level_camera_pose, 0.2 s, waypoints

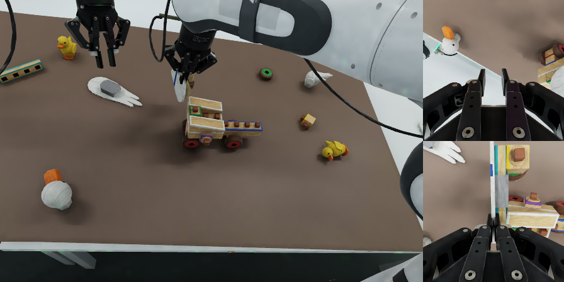R 14 517 505, -14 99 -7, 98 15 16, 6. L -164 470 482, 16 81 -56, 80 23 56, 26. Camera 714, 14 84 53, 99 -16 0
R504629376486599493598515516006 L459618370516581444580523556026

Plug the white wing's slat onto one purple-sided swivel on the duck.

R505631381495600494599504487000 L460617369518582445579522557021
